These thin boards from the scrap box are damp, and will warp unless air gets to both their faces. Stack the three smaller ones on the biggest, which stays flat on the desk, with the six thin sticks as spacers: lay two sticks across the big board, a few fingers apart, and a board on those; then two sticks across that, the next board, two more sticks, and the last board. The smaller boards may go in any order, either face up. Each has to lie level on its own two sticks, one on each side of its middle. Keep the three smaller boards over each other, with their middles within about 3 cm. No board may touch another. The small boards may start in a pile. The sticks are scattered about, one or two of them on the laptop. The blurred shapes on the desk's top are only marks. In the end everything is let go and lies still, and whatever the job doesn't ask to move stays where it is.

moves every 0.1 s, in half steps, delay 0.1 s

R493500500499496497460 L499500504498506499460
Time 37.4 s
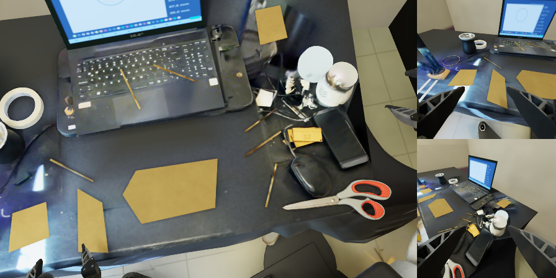C571 R589680335434560545555499583083e636680240 L427716262475561575595498532083e502699168

R486500503496492495460 L500500507496510499460
R458508506489474483460e557436556 L496502524489528498460
R434516510484460473473e573404597 L497502538482548495474
R418540509484450463486 L487502542477556499486
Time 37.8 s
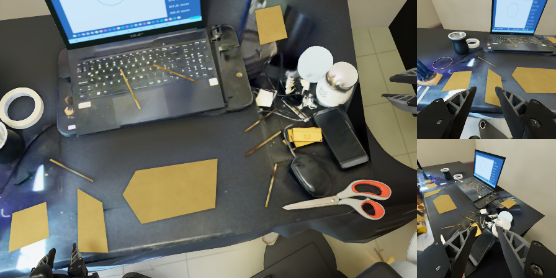C571 R582681337434567534544498590034e642672249 L427715266489565575599498516033e489697167

R411556511487446461495 L488504545476560501500
R409580512491444458500 L487506546475562505500
R410600513494444458500e472376663 L484504547474562507500
R411620511497444457500e436358668 L485504545475562510500
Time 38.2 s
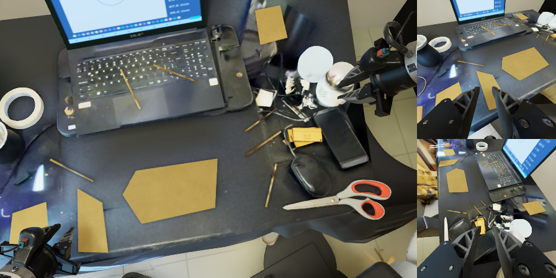C571 R563693340449586505505497600025e645651280 L426716276520578559595499470024e454684172

R417636510501446455500 L482502546478562512500e403418594
R419638507506446454500 L481500547480562516500e430434607
R420632510510444456500e302424631 L477498547481560519500
R424614510512448463500e302456595 L485498552485560519500
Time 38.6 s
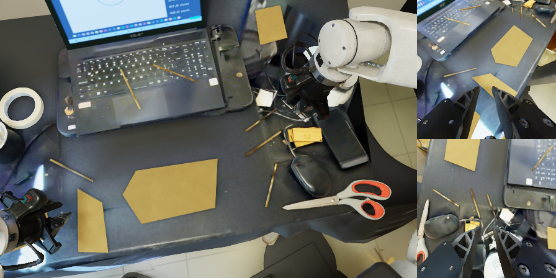C571 R543719343478597494464498593025e622628312 L424717285534589532570499428024e435669192

R439594517516456465500 L482498550486560522500
R458568509510472478500 L481496547489562524500
R479548503507486490500 L480496549491562525500
R494524506502496497500 L480510549495560526500
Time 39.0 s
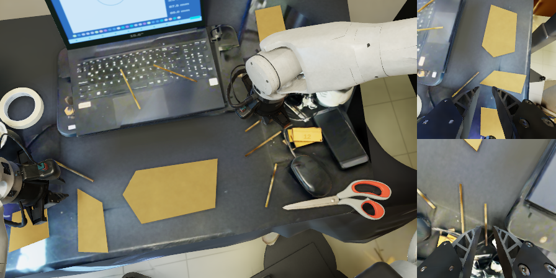C571 R532736345499600499440500580025e591624324 L422717296528596508528500404024e430655215

R498512499e478490500 L482522550497560527500
Re482484498 L486552548500560526500
R502498504 L489570550504562524500e529496562
L489580538502552518500e526500548
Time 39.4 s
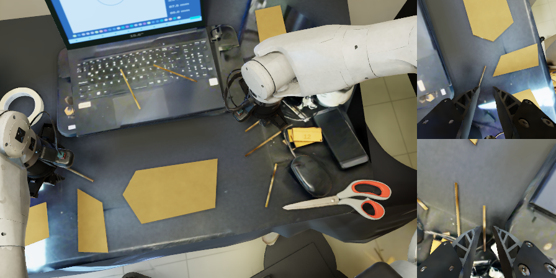C571 R531739345500600500439500579025e587624325 L419727308508600499475501403024e435651232

L486572532504542517500
L494552517503522509500
Re487486498 L501536503501508503500
Re485482497 L497516501
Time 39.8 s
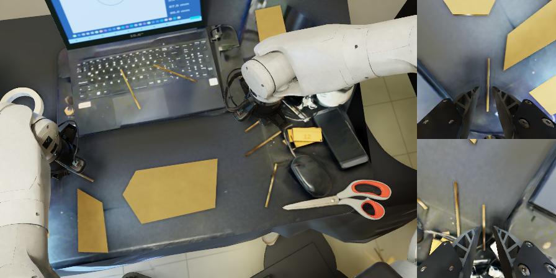C571 R531739345500600499439500579025e586623325 L417737313500600500457500410024e439653238

R502500504 L501508498
hold
hold
hold
hold
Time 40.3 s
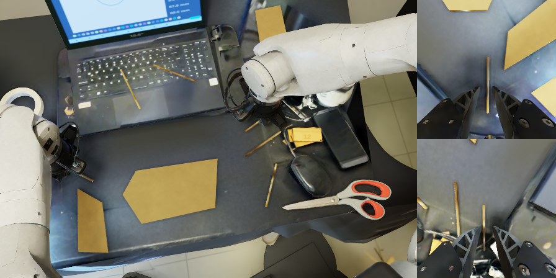C571 R531739346500600500439500579025e585622324 L417738313500600500456500410024e440653238

hold
hold
hold
R502500501500500500495
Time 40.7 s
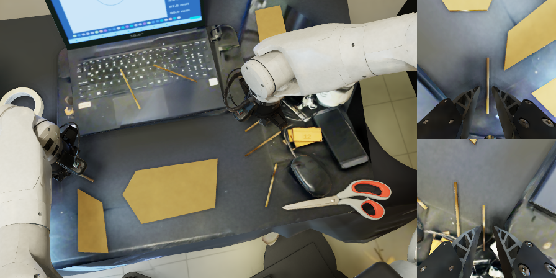C571 R531739346500600500439500579025e585622324 L417739312500600500456500410024e440653238

R504504501502500501495 L498506499
R506506499 L498510496
R507506497 L496510495
R506504499e489492498 L496508495
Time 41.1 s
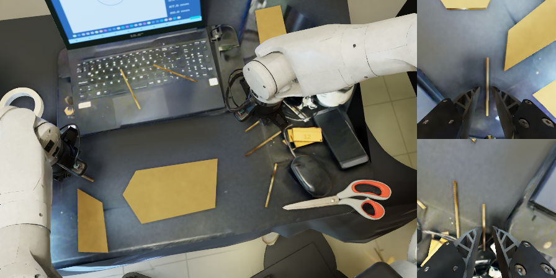C571 R532739346499600501439499579021e585622324 L417740312500600500456500410024e440654238

R506506499e487490498 L495508497
R503504499 L497508498
R501506498 L498502499
R501506498
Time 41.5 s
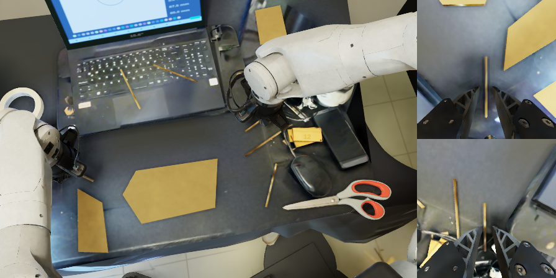C571 R532740346500600501439499579021e584621324 L417741312500600500456500410024e440654238

R501506498
R501506498 L501500498
R501506498
R501506498e484494499
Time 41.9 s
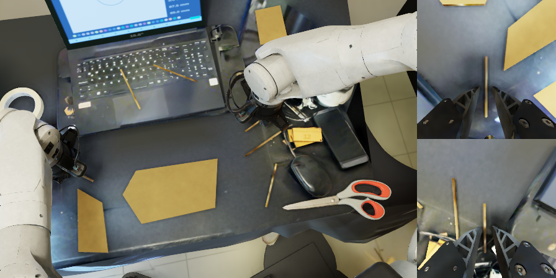C571 R532741346500600501439499579021e583621324 L417741312500600500456500410024e440654238

R501504498e484492499
R503504499 Le499492504
R503504499
R504502498
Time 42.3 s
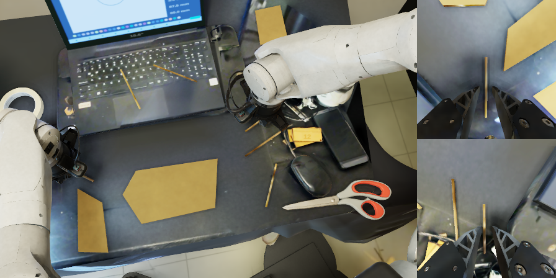C571 R532741346499600501439499579021e581620324 L417741312500600500456500410024e440654238

R504502498
hold
R503504499498498499480 L500500500500498500476
R503504499498498499480 L500500500500498500476
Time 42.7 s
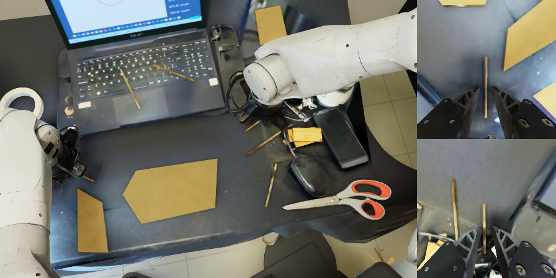C571 R532741345500600500439500579010e581620324 L417741311500600500457500410011e439653238

R502502501501500498491 L500498500500500500489
hold
hold
hold
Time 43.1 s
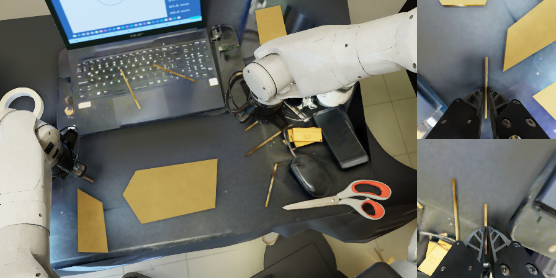C571 R532741346500600500438500579004e581619324 L417741311500600500457500410003e439653238

R500500500 L500500500
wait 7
R498494499
R498486499
R479466481499486502497
R461450465499474502497
R428458439502454501497
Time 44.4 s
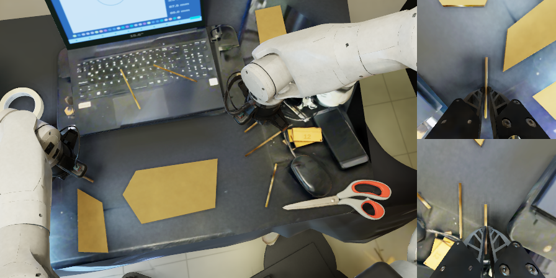C571 R530737343501600500434501575004e579617323 L417741311500600500457500410003e439653238

R403474418502440501497
R397488402497434501497
R397494405499434502497
R399498403500434500497
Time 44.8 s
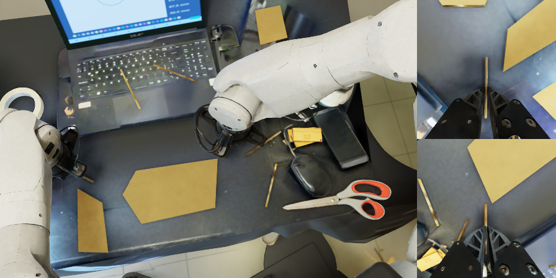C571 R511733327500600500409500540004e566613320 L417741311500600500457500410003e439653238

R397500402498434499497e413514472
R402510412499440502497e419524471
R410520418499446502497
R442526446500464500497
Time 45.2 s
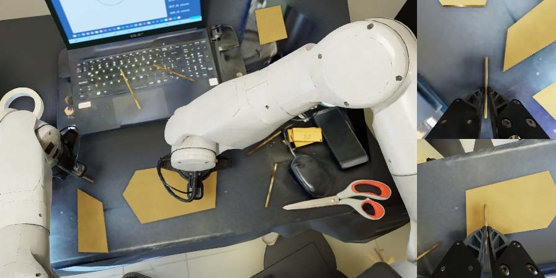C571 R491735308500600500400500495004e549616314 L417741311500600500457500410003e439653238

R467530474500484500497
R487522494
R497514498
R499506502e487488487
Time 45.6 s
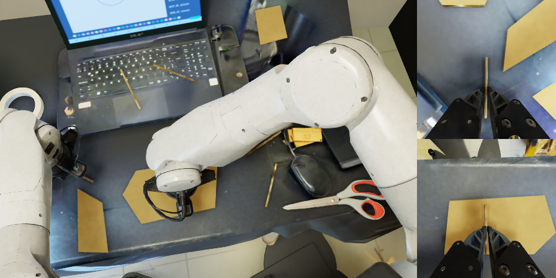C571 R485740302501600500401501483004e540620310 L417741311500600500457500410003e439653238

Re487484484
R499498504
R501498503
hold
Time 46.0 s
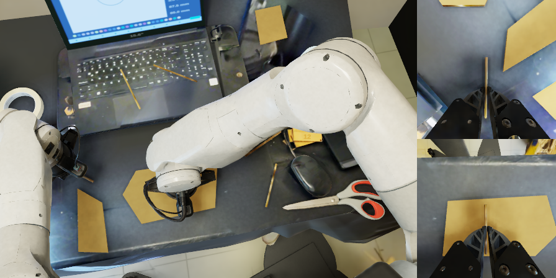C571 R485741302500600500401500483004e539619309 L417741311500600500457500410003e439653238

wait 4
R500498500500498500514
R500498500500498500512
R502492501500500500508 L500492500
R502486501 L503486499
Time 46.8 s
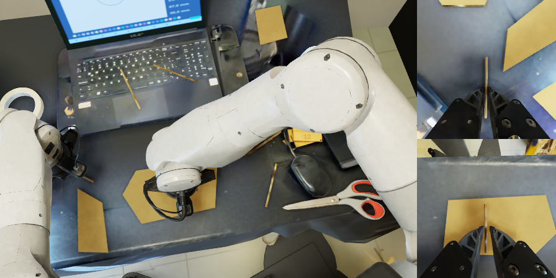C571 R485740302500600500402500482014e539618309 L417741311500600500457500410003e439653238

R510468525503500502500e512464496 L527466496500514500497
R520452546505500503500e526450500 L553450492501526498497
R542460589513502502540 L594460487501546498497
R556478613515502503540 L626476479501560498497
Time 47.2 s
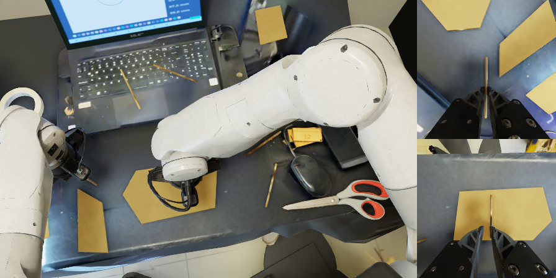C571 R489733309499600503402500482021e543612309 L424734309500600500445499416003e436650233

R564492621515502503540 L642490473501566498497
R565496624518504502537 L638494471500568500497
R567498625516504501524e560506532 L640502472501566498497
R567500625516502501510e564512534 L637508473501564498497
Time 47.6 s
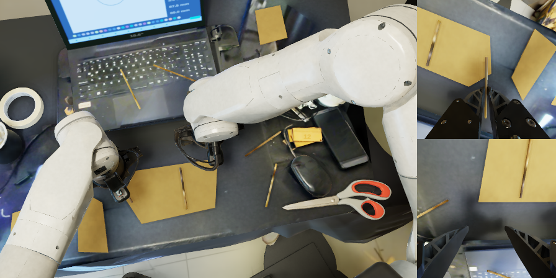C571 R501731334497599516401500483076e553608313 L451733304499600500413499451003e433649228

R565502624515504503500 L609524476498550499497
R564502621515504503500 L581534481499536497497
R566500626518504502500 L540530490501518498497e506502513
R567500625518502502500 L519522496498506499497e504496512
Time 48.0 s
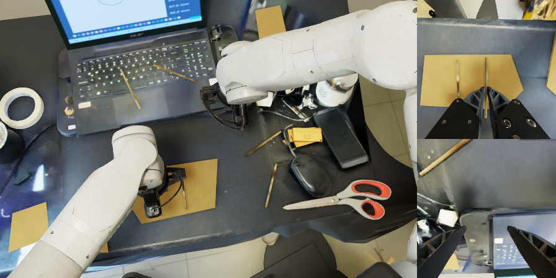C571 R514731360496596527401500485082e563611319 L470738299500600500402500480003e435652230

R567500625515502503500e546530521 L501508503
R568502626516504501500e543538521 L501504503
R565502624517504504500 L502504501
R565502624515504503500
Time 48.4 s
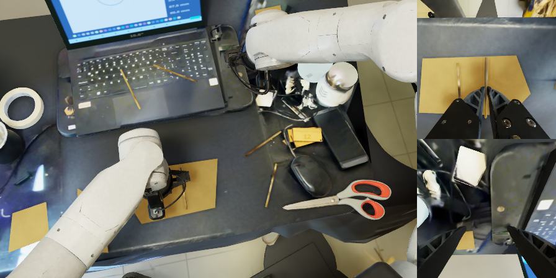C571 R527731386494592539401500486082e571616322 L471740299500600500402500482003e435651232

R565506616514504500500 Le499484504
R557510606514502500500 Le498482506
R540520567509502501500 L501496503
R525528535506502499500
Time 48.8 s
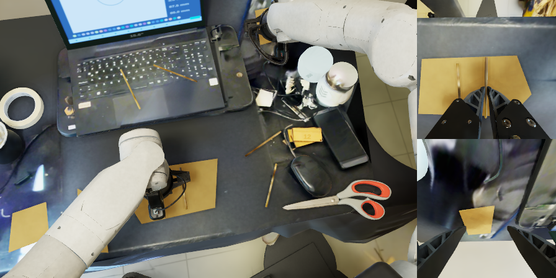C571 R538732408494588548401500487082e573625324 L471740299500600500402500482003e435650233

R508524510
R502512501
hold
Le499486504
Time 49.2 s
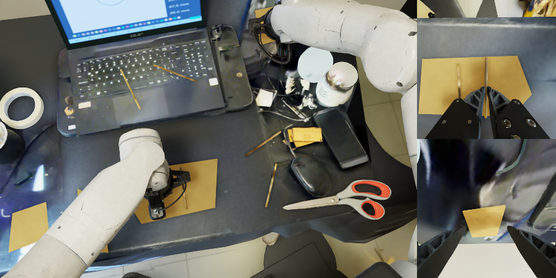C571 R541736411495587549401501488082e572630325 L471740299500600499402500482003e435649233

Le499486504
hold
hold
hold
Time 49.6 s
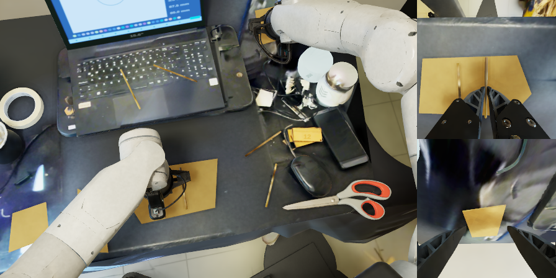C571 R541736411494587549401501488082e572630325 L471740299500600500402500482003e435648233

R502502501 L500500500500500500514
R504504501 L500500500500500500512
R507514500499500502500 L499492502500500500508
R507522500 L499484502
R507526500 L488464530508498503500
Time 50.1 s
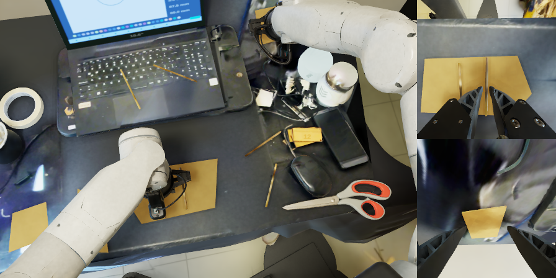C571 R541738411494587549401500487082e572631325 L472739299500600499402500482014e435647234

R503524499 L478448555515494503500
R500516500 L464454596523486505510
R500508500 L456472622526482507510e519494536
R500500500 L500500500500500500506
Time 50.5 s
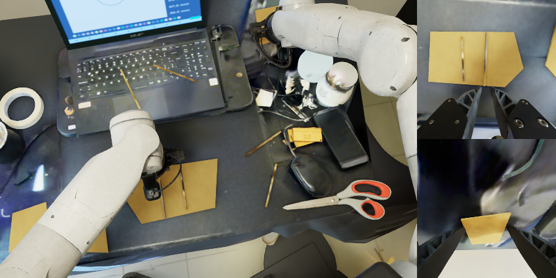C571 R541741412494587550401500487082e572634325 L466730317497599514403500474022e436645236

R500500500 L500500500500500500500
L494500524506498502500
L493496522
L496502499
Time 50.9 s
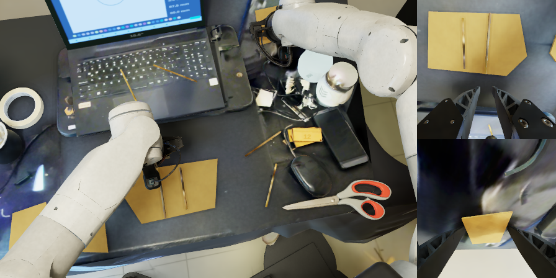C571 R542741412494587549401500487082e572634325 L467730318497599515403500475023e437644238

hold
hold
hold
R500500500502500501480 L495502508502498501500
R500500500502500501480 L490500520503496502500
